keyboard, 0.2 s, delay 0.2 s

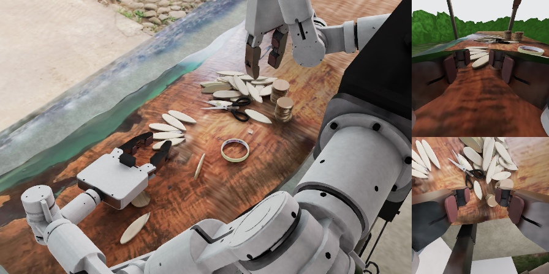R 179 840 1060, -1 100 0, 82 1 58, 74. L -144 993 892, 49 21 84, 86 3 -51, 59. Camera 1021, 0 74 68, 100 0 0

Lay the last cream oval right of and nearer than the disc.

R> x1 L> f1 x1
